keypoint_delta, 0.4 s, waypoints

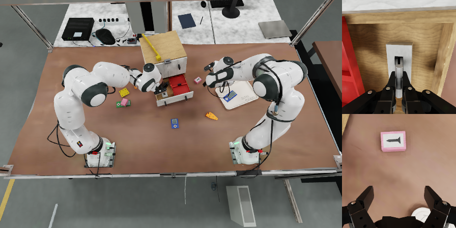R 286 1117 781, -15 97 21, 80 0 60, 88. L -85 1112 716, 17 97 16, -94 21 -26, 11. Camera 1192, -2 91 41, 100 2 0

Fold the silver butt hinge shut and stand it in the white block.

R500500500497500497504500502 L516512503487500482467510478
